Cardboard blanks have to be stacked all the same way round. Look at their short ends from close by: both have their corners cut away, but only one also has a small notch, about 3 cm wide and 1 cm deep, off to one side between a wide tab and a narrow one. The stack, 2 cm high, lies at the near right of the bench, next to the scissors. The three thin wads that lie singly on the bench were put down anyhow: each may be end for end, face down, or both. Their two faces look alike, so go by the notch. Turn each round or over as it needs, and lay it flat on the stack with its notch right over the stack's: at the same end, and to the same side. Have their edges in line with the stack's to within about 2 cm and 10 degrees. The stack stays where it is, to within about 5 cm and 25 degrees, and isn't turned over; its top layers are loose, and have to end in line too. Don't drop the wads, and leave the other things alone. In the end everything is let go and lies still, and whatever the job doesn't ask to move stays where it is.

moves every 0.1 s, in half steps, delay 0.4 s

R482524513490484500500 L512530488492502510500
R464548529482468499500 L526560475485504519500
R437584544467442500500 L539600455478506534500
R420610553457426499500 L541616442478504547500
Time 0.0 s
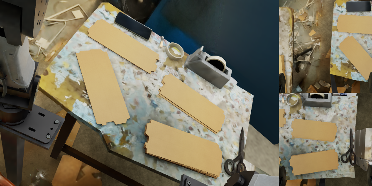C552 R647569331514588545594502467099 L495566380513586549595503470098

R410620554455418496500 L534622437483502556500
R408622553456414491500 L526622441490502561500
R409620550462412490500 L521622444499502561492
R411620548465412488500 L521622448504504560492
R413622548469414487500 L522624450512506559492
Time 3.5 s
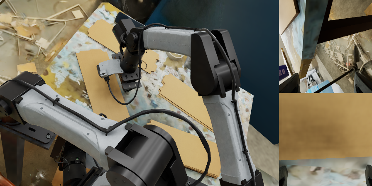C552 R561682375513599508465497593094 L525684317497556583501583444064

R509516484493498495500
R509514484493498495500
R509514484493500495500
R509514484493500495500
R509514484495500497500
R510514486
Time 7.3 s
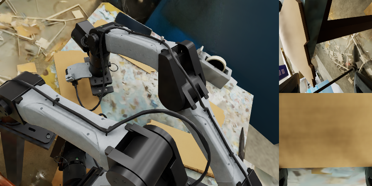C552 R538683364522597507470500595094 L525684317497556583501583444064

R464488480496510513500
R475470482496506513500
R481454485496506513500
R485436486496504511500
R488418490496504511500
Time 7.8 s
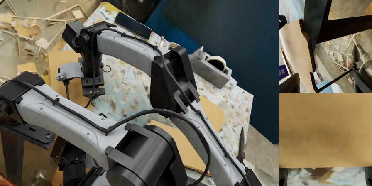C552 R533683362521598505477500597094 L525684317497556583501583444064

R485420496500504510500
R482422503502504512500
R474426515506504513500
R473428519509504515500
R471428519509504515500
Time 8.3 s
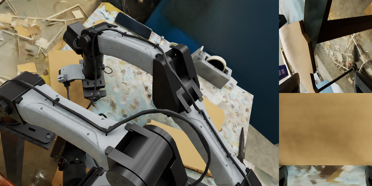C552 R535682358521598501478504597094 L525684317497556583501583444064

R471428521511504514500
R471432521510504512500
R479446518508502511500
R488468510505502507500
R495488505
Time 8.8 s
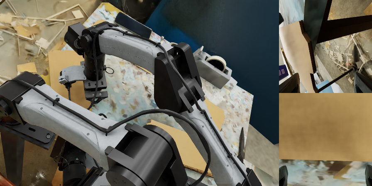C552 R535680357521598499478506597094 L525684317497556583501583444064

hold
R502508500
R500508500
R500506500
R500506500
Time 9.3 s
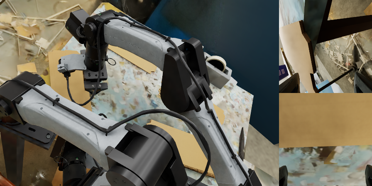C552 R532672360516599503479501598094 L525684317497556583501583444064

R500506500
hold
hold
hold
hold
R525476504496506499500 L514502508500498500500
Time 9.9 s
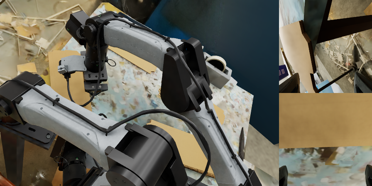C552 R532672359516599502479501598094 L525684317497556583501583444064

R548454508493512497500 L525502516500494500500
R584418506489522496500 L528502534
R612384511487530496500 L529502548
R625364509487534498500 L520498555
R626362502490534500500 L516494556501508496500
R626372488490534500500 L522494533501510494500
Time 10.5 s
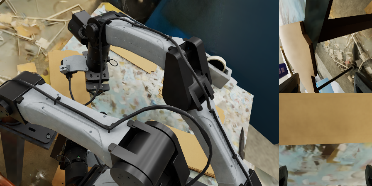C552 R535671359517599500482503598094 L526685319493557582502582443064

R624382478488532500500 L534494510500510490500
R624388476492532501500 L545494490500510486486
R626388476494532503500 L542492483500508486486
R627386474499534506500 L539490477500506488470
R626386476503534508500 L536488473500506488477
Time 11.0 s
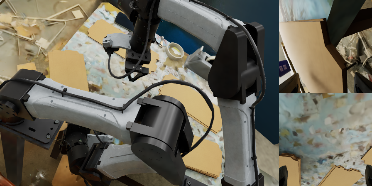C552 R559646364515599493505506600094 L523685330487556582500583444064

R625388472508534509500 L531478478500504490468
R623392470512534510500 L529478481498500488479
R620396469516534511500 L531476480494500487479
R619398471520534511500 L534488474487498486488
R619398473526536512500 L528490475487496486494
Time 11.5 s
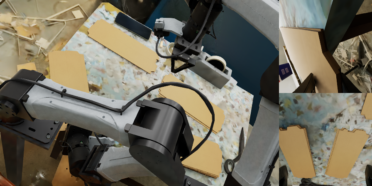C552 R585623363508599494529503596094 L524684329491554584499584446026

R617400473530536511500 L525496471490492488500
R617402473534534510500 L516488477508488490500
R614404478538534508500 L505480481530486495500
R596416481536528506500 L503466483550490495497
R579426488533522504500 L494450491565494501497
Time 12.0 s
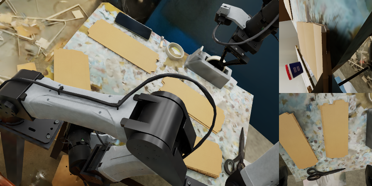C552 R612600360502599510555490583094 L524676330492547588496588452003

R543454501525510502500 L501434492567502498497
R516472511516502501500 L511426492562506497497
R499484518510496500500 L509432494544506498498
R499490516508494501500 L510442496529506501498
R499490516508496499500 L510452498517506503498
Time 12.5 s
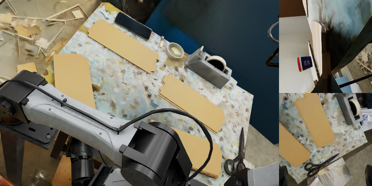C552 R636583353504595530575477562094 L527674327490527596500596473003

R499490516508496499500 L510464496513506506498
R500492514506496499500 L510472496509504507498
R500492512 L508474497507504507498
R499496508 L506478497507504507498
R501500504 L504484497505502507498
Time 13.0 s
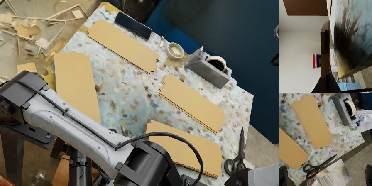C552 R636581353504594534576475561094 L527669327491508599503600492003

R500506502 L504490497
R500506500 L502496500
R500506500
R500506500
R500506500
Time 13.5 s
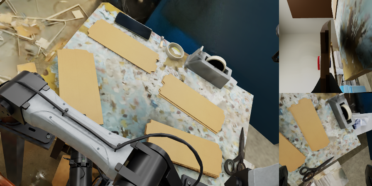C552 R636579354504593537574473561094 L528666326493504600500600496003

R500504500
hold
hold
hold
L518474497500504490498
